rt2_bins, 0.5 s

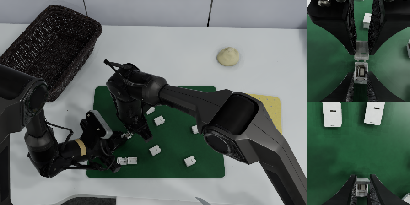R 284 63 42, 1 -1 -100, -81 -58 0, 16. L 260 97 21, 49 -66 -57, -80 -60 -1, 15. Camera -120 -2 866, 50 1 -86, 1 -100 -1

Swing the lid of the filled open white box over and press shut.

0 132 122 122 129 128 129 185 128 128 129 128 128 128 224
